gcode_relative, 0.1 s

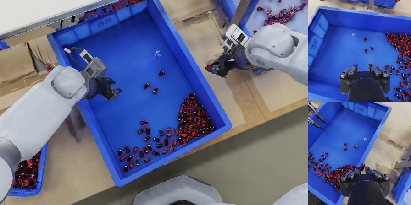R 462 -281 191, 29 22 -93, 56 -83 -2, 15. L 537 18 136, 13 -41 -90, -95 -30 0, 36. Camera 195 26 1132, 24 -10 -97, -38 -92 0

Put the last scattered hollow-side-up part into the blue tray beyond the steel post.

T1 G91 G1 X0.2 Y-28.1 Z-1.4 A-1.2 B1.7 C-0.4 S0.0
T2 G91 G1 X-0.1 Y-16.1 Z-10.2 A-0.2 B-0.1 C-2.9 S36.9
